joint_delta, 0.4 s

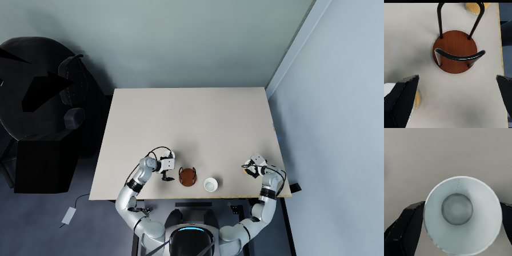R joints -51 -66 16 39 4 33 77, 346 -301 103, 43 36 -83, 65 -76 0, 71. L joints -60 62 -34 -4 -23 39 -78, 287 112 144, 3 -62 -78, -100 -7 2, 81. Camera 73 -2 1053, 45 3 -89, 6 -100 -1

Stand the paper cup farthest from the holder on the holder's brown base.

R468464562312569593531499 L466540471549465479504501
